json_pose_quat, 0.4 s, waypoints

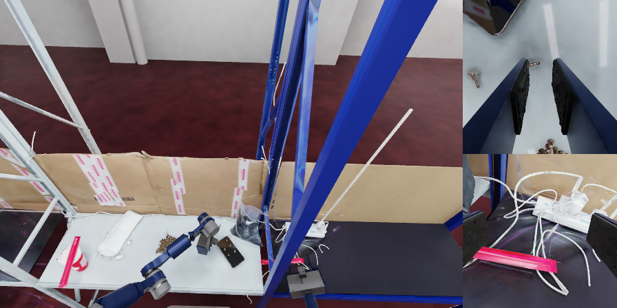R 388 -400 127, 93 -1 -37, 10 -96 27, 86. L 474 42 42, -1 -3 -100, -98 22 0, 19. Camera -43 -56 1281, 70 -1 -71, 1 -100 2
{"right": {"position": [0.388, -0.400, 0.127], "rotation": [0.086, 0.820, 0.119, 0.553], "gripper": 0.086}, "left": {"position": [0.474, 0.042, 0.042], "rotation": [0.013, 0.626, -0.780, 0.011], "gripper": 0.019}}

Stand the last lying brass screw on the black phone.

{"right": {"rotation": [0.087, 0.820, 0.119, 0.553]}, "left": {"position": [0.474, 0.043, 0.041], "rotation": [0.006, 0.262, -0.965, 0.013], "gripper": 0.018}}
